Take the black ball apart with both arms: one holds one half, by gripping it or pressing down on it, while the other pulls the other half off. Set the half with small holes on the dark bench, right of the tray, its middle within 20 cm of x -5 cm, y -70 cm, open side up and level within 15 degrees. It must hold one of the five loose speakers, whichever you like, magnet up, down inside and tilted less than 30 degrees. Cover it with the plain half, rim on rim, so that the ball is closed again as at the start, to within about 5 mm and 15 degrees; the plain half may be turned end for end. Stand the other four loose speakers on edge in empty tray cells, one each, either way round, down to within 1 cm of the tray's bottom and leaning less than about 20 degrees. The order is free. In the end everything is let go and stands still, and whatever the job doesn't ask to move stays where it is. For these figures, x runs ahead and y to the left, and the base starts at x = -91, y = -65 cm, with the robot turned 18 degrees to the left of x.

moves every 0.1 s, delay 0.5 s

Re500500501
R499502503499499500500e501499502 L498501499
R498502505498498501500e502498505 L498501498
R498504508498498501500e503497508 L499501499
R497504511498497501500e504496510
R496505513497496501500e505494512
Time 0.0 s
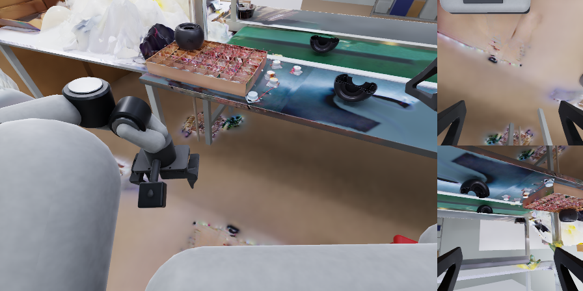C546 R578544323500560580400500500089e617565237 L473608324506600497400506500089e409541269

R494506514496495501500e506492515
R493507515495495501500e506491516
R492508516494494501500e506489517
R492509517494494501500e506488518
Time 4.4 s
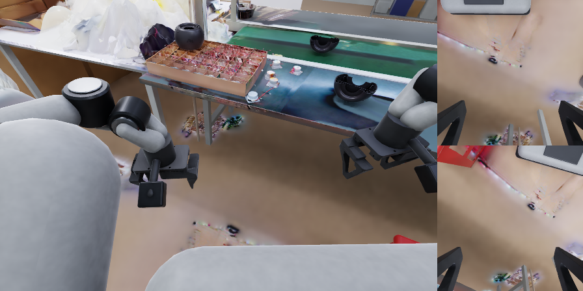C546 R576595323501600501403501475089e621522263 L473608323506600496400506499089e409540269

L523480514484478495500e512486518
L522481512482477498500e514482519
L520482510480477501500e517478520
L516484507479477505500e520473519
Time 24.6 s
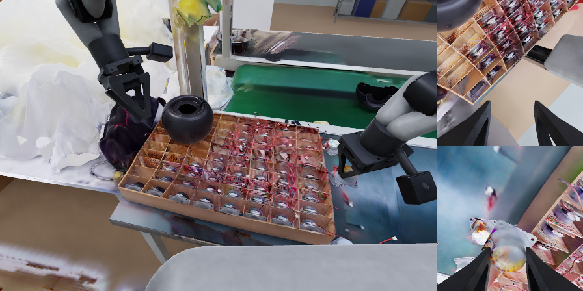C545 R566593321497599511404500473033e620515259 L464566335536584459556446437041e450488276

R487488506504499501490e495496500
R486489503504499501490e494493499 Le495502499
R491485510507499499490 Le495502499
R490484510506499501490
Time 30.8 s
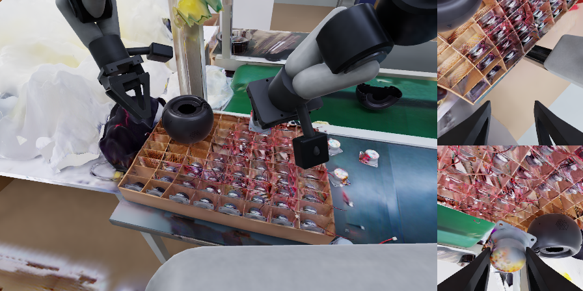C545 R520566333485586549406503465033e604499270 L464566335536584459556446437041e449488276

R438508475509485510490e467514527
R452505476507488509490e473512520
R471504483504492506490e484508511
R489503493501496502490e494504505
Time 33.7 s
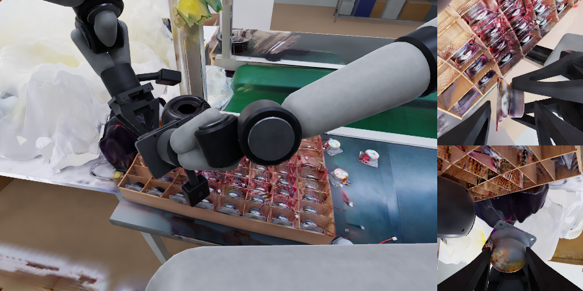C545 R468576328446555564424501435033e577510300 L468575328536583457556444439041e449488275

L500500501500501500468
L500500500500501500468
L499500500500500500482
L500500499500500500488
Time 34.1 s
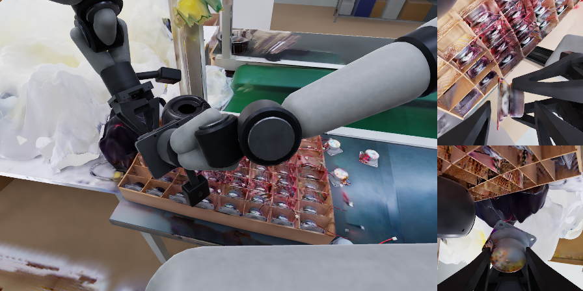C545 R468576328446555564424501435033e577510300 L468574329536583458556445438041e449488275

L501500499500500500488
L501500499500500499488
hold
hold
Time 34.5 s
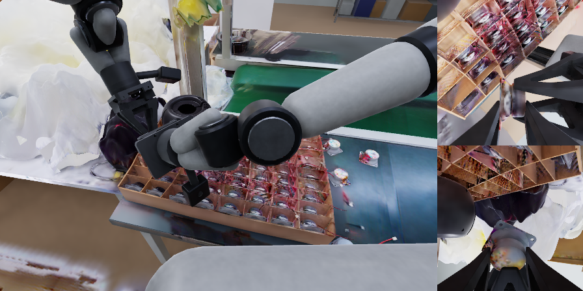C545 R468576328446555563424501435033e577510300 L467574329536584459555445437022e449488275

hold
hold
R500500500500500500518
R500500500500500500518
R500500500500500500512
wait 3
R509490490
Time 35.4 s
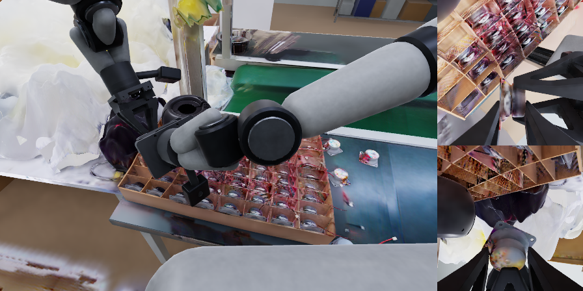C545 R468576328446555564424501435043e578510300 L467574329537584459555445437022e449488275

R518480479
R527476489495504497500
R533477507490508494500
R534472517489510494500e518471467
R533475512488509494500e513471467
R532474513489509494500
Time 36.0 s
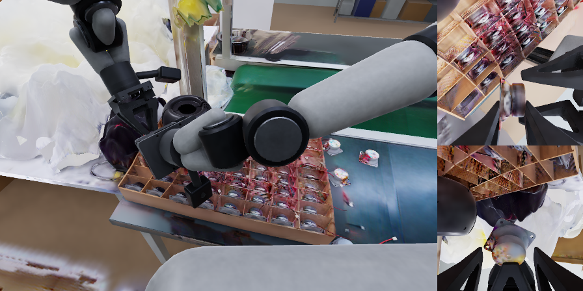C545 R470574325445555563424500434049e580508298 L468574329537583459555445437022e449488275

R533474514489509494500
R519483508494505497500
R505491504
R499498499
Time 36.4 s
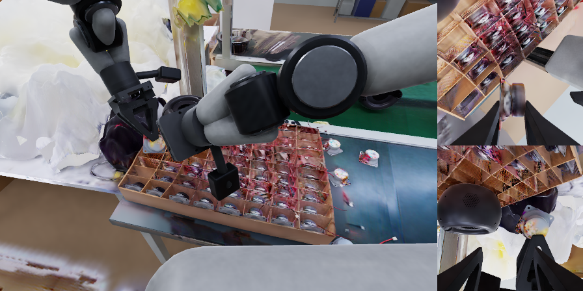C545 R483567326458570558418497443049e588499287 L468574329537583459555445437022e449488275

R498498499
R498498499
R498498500
R499499500
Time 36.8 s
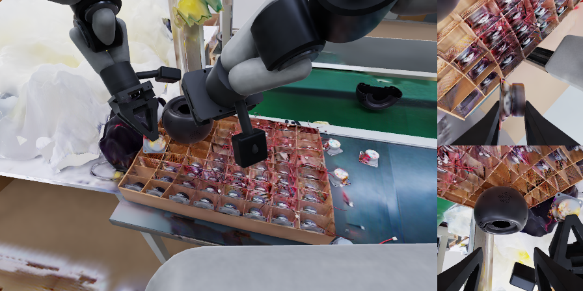C545 R494559330468579552413496452049e592493279 L468574329537583459555445437022e449488275

hold
L499500502500501500490e500500501
L497503505503503500490e499501501
L493506511506507499490e497503501
L488510516509510499490e494505502
L486513519511511498490e491507502
L484513523513513497490e490508502
L484513524515514497490e489509502
L485514524516515497490e488509501
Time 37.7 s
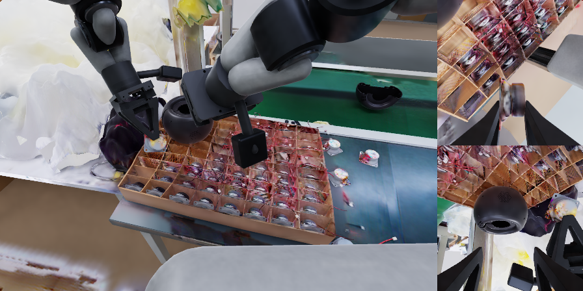C545 R494559330468579552413496451049e592493279 L468575330536584460552446433022e448489275

L487513522515516496490e488510502
L489512520515517495490e488511502
L490511517515516495490e488510501
L491510514513515495490e489510500
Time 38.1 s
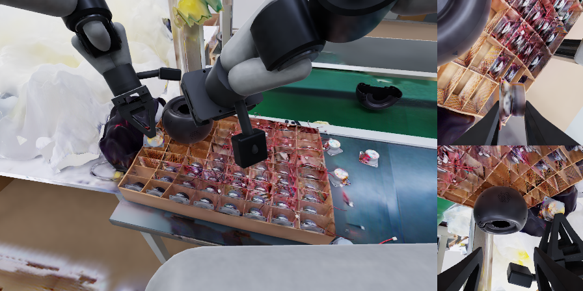C545 R494559330467579552413496451049e592493279 L464580338532589468535458416022e445491276

L492508510512514495490e490510501
L493507506511513495490e491509500
L493506503509511495490e492508499
L494505502507509496490e493507500
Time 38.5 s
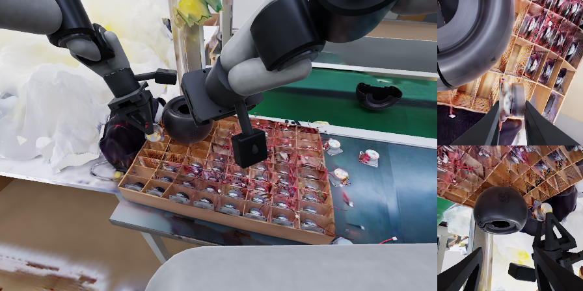C545 R494559330467579552413496451049e592493279 L461585347532593481508477403022e441495276

L495504501505506497490e495505500
L496502501503503499490e497503500
L495501502e498501500
L496500502
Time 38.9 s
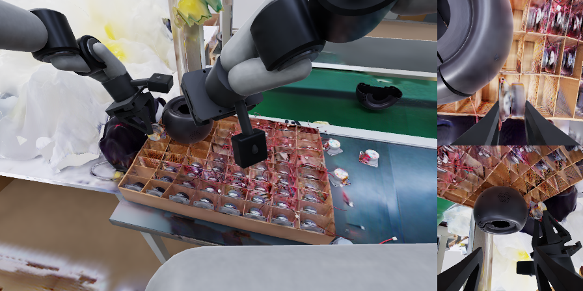C545 R494559330467579552413496451049e592493279 L460588350537592489485494401022e437498276

L496500501
L496501501
L496501501
L497500501
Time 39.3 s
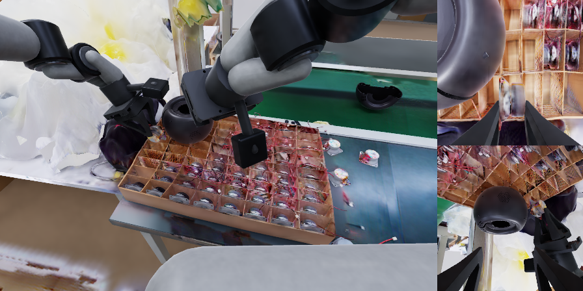C545 R494559330467579552413496451049e592493279 L459589350539591491477501403022e435500276

L498499501
hold
hold
hold
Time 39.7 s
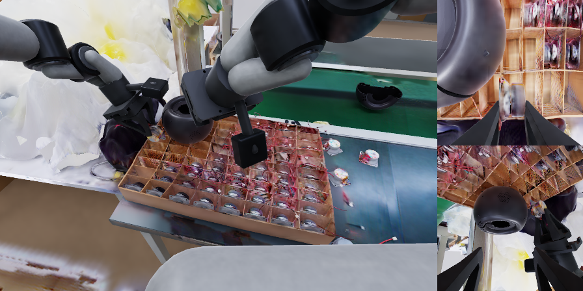C545 R494559330467579552413496451049e592493279 L459589350539592491477501403022e435500276

R502501502e500500500
R507504508501497499500e502502499
R515509516501495498500e506505499
R527516523499493497500e509508499
R540525526497492496500e512510497
R554533524495493493500e513511496
R567540519491493490500e514512496
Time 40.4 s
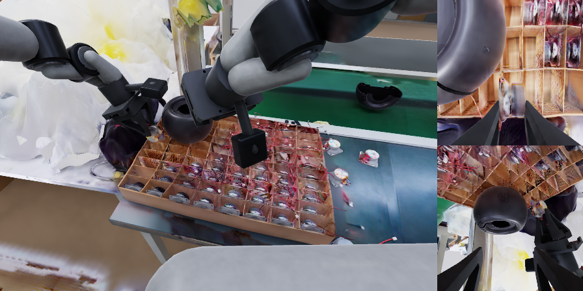C545 R494559330467579552413497450049e592494279 L459589350539592492477501403022e435500276

R578544512488495488500e514513496
R588546503485498486500e514513495
R592544492481500486500e513512494
R591539485480503486500e511511495
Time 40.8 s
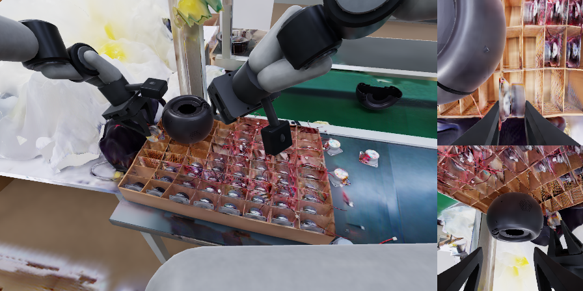C545 R505566339466581548420502440049e595496279 L459589350539592492477501403022e435500276

R583532480481505487500e510510494
R570524477483506490500e508508495
R553516479487506492500e507506495
R533510485492504495500e504504497
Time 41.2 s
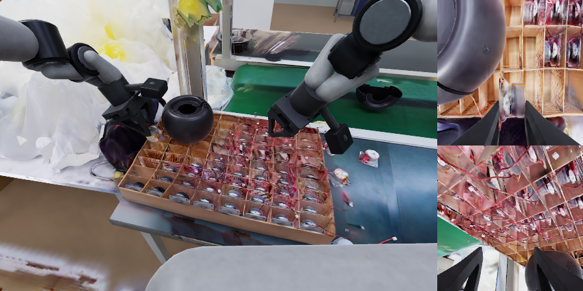C545 R537583343479593530426505433049e600501277 L459589350539592492477501403022e435500276

R513505493496502499500e502502499
R505502497
R503501498
R503501498
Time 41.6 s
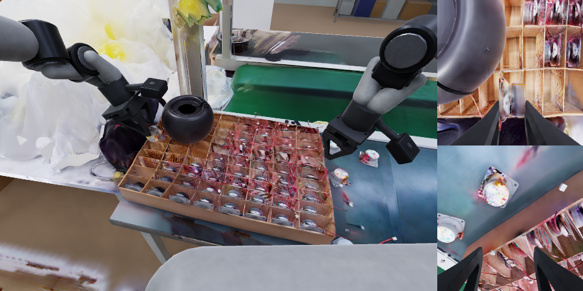C545 R569595336497600507423502436049e603504275 L459589350539592492477501403022e435500276

R503501499
R503501499
R502501499
hold
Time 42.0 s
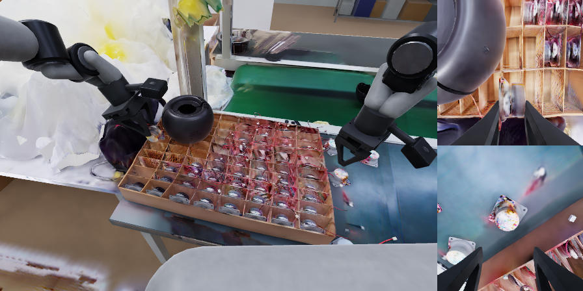C545 R574596333500600502422501438049e604505274 L459589350539592492477501403022e435500276

hold
hold
hold
R500510500500501500500e501504503
R501531500500505500500e502512509
